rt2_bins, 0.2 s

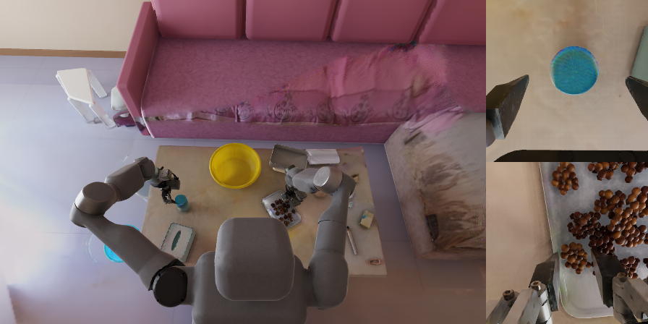R 509 -227 21, 0 0 -100, -52 86 0, 32. L 466 358 172, 0 -32 -95, -100 3 0, 87. Camera -83 28 1523, 49 0 -87, 2 -100 1

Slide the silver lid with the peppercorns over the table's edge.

0 128 128 141 128 128 128 163 128 128 128 128 128 128 1
